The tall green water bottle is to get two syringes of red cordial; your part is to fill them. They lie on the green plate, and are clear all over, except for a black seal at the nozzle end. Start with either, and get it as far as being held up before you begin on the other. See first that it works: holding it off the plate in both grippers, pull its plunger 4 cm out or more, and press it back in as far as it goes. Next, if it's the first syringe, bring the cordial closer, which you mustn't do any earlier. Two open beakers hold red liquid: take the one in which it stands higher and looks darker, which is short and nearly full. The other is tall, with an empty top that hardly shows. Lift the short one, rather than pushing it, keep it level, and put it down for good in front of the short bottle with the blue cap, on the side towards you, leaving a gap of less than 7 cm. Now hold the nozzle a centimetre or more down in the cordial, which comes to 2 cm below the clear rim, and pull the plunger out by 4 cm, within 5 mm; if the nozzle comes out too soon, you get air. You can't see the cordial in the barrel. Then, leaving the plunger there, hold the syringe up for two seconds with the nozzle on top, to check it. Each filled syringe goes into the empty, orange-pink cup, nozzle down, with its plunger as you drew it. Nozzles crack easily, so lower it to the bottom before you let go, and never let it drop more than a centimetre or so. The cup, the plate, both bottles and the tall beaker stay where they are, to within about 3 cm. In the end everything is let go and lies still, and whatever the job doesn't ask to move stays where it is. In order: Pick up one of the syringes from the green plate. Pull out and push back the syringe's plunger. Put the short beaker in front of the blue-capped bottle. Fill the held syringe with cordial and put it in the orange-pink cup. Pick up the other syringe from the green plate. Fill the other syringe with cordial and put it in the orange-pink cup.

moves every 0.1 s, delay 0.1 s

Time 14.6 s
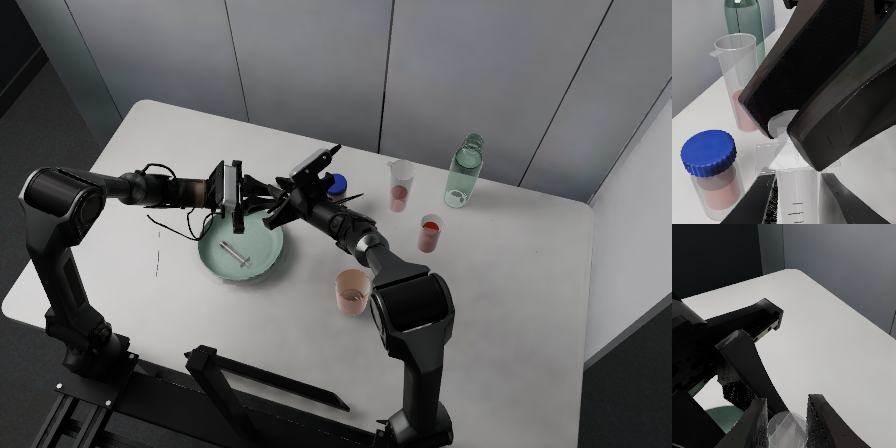C559 R468726412433533567572507569017 L470735411595529512513499401015

R503472500 L499508500
R502465500 L499510500
R501462500 L498511501
R501465500 L498510501
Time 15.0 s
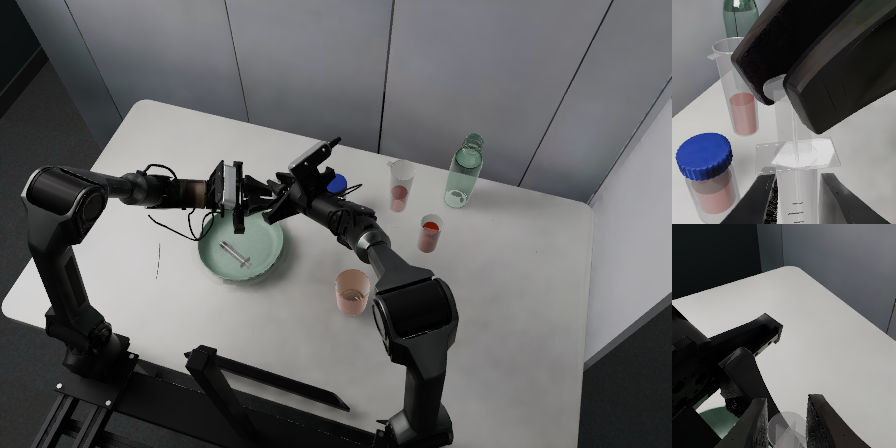C559 R469721412434536566573507568017 L471735410596527512513497401015

R500468499 L498510500
R500474499 L498509500
R500478498 L498508500
R500482498 L498508500
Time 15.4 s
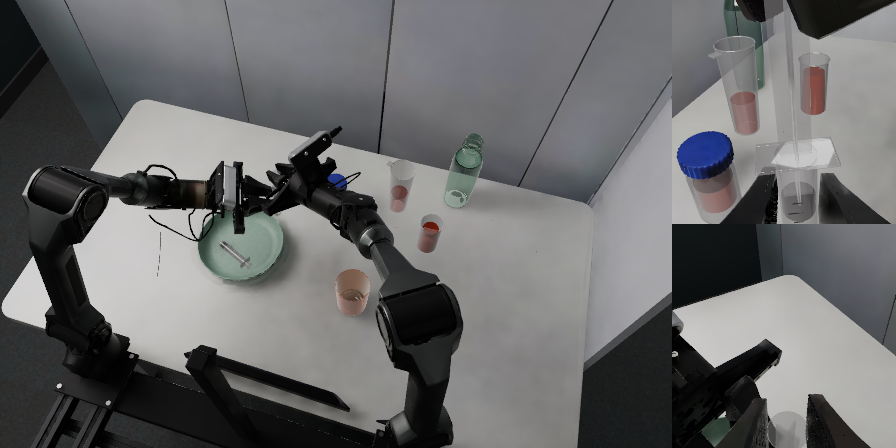C559 R469715412434535566572507569017 L471736411596527512513497401015

R500484498 L498508500
R499486498 L498508500
R499486498 L497508500
R499489499 L498505500
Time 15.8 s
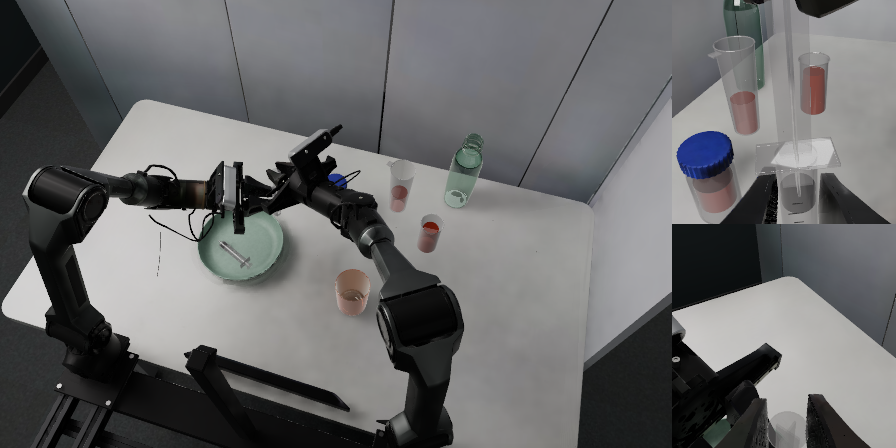C559 R469714412434535566572507569017 L471736411596527512513497401015

R499493499 L498501500
R499495499 L499498500
R499498499 L499495501
L499496500
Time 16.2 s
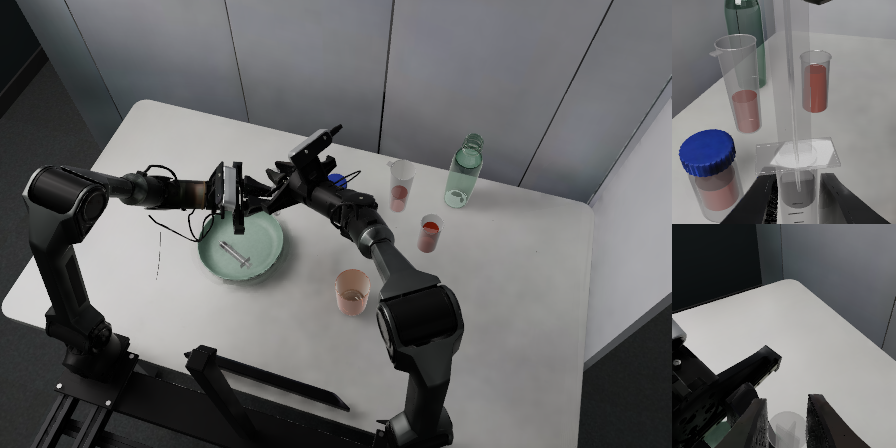C559 R469714412434534567572507569017 L470736411595528513513499401015

L500496499
L500497499
L500497499
L501497499
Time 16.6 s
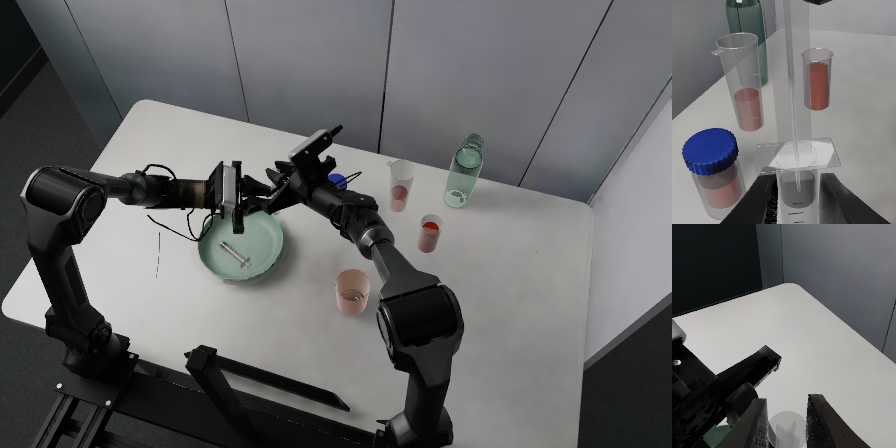C559 R469714412433533567572507569017 L470736411595528513514499401015

L501497499
L501496499
L501496499
L501496499
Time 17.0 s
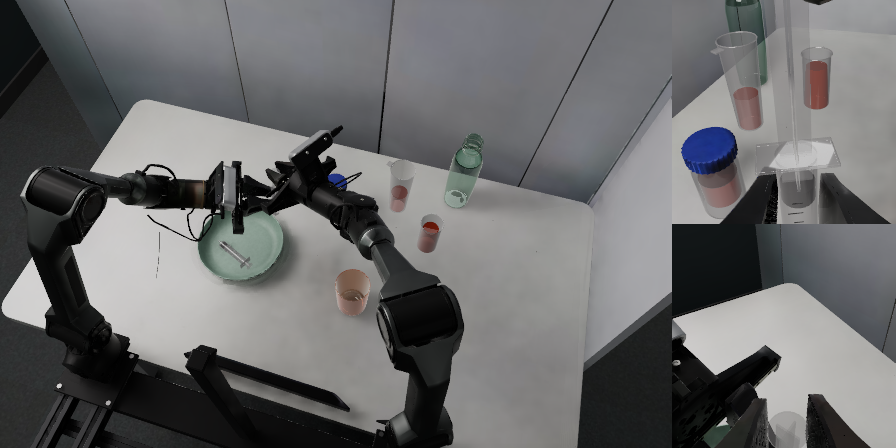C559 R469714412433533567572507568017 L470736411595529513513499401015

L501496499
L501496500
L501497500
L501497499
L501497500
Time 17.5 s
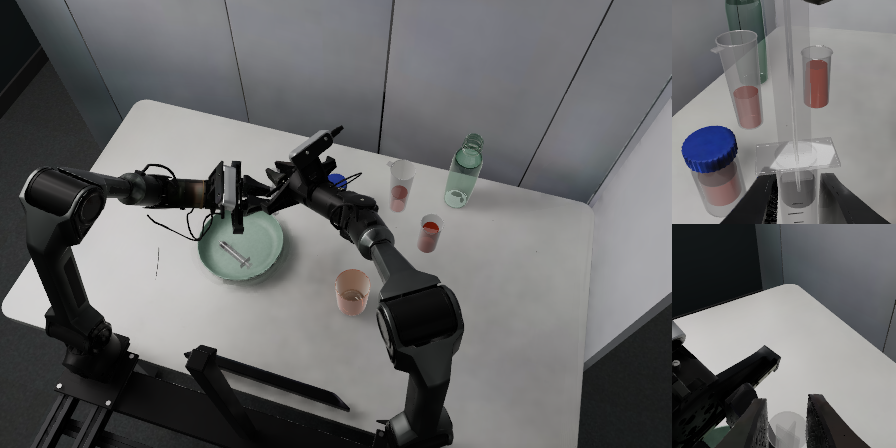C559 R469713412433533567573508568017 L470736411595529513514499401015

L501497500
L501497500
L501497500
L501497500
L501498500
L501498500
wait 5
R499508500 L501496500
R499514499 L501493500
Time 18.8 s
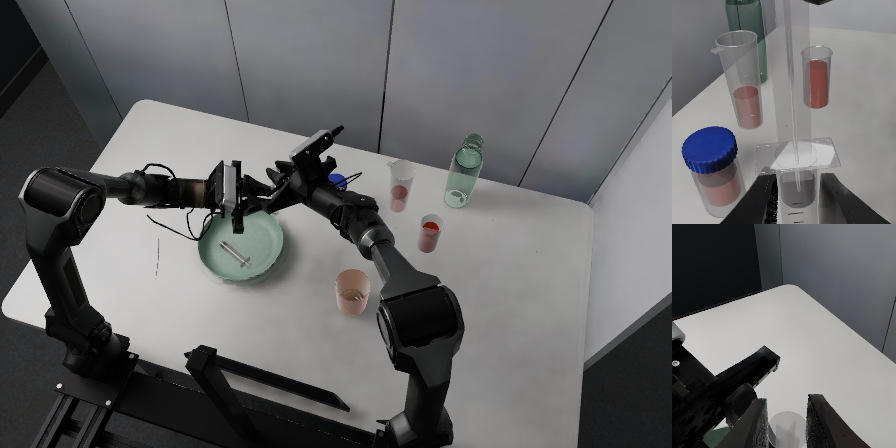C559 R469713412434533567573508568017 L470736411595530513514499401015

R498523499 L501491500
R498531500 L501489500
R497537500 L501489500
R497539500 L501489500
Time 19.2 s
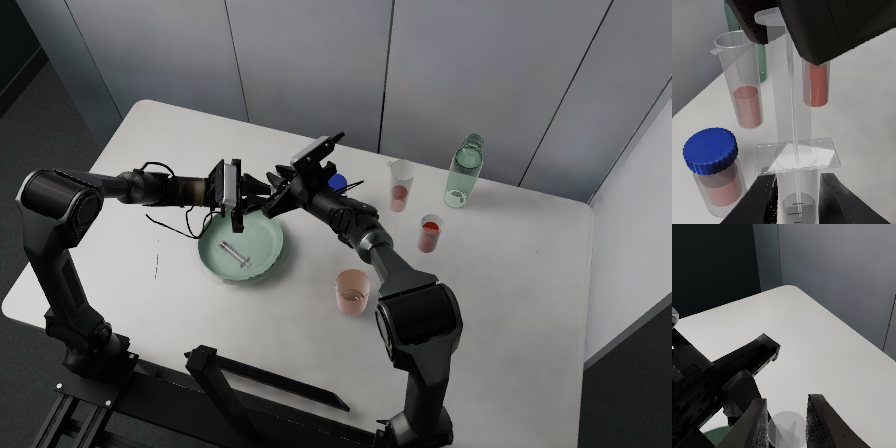C559 R469718412434531568573509568017 L470734411594531513513500401015

R497535500 L501491501
R498531500 L501493501
R498525500 L501494501
R499520500 L501494501
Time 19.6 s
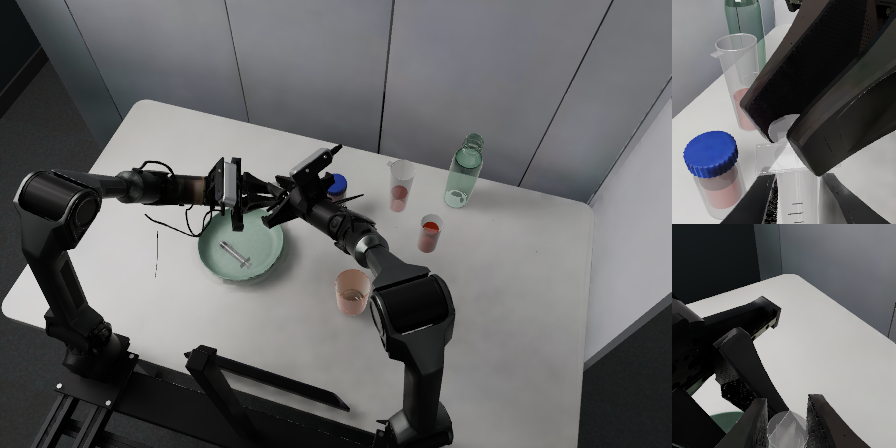C559 R468725412433531568573509568017 L470734411594531513513500401015

R499518500499499497490 L501493500499500497490
R500517499499499497490 L502492500499500496490
R500517499499499497490 L502492500499500496490
R500517499499499497490 L502492499499500496490
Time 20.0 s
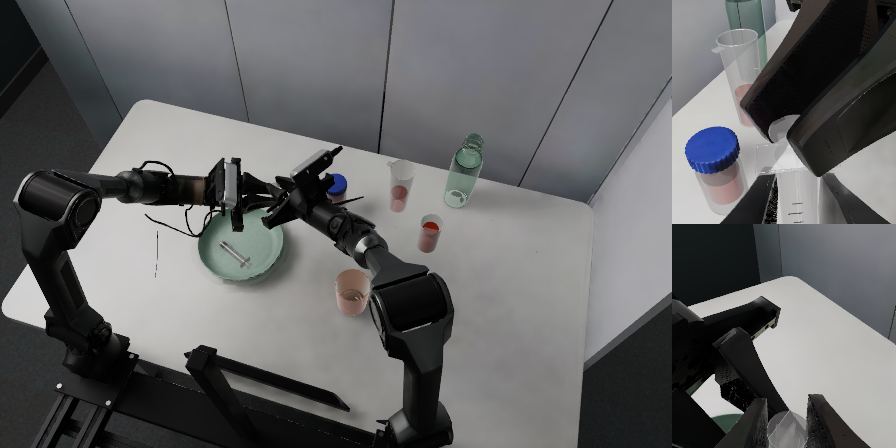C559 R468725412433530568573509568017 L470734411594532513514500401015

R500514499499499497490 L501495499499500496490
R500510499499499496490 L501499499499500496490
R500507499499499496490 L501502499499500496490
R501504499498499497490 L501504499499500496490
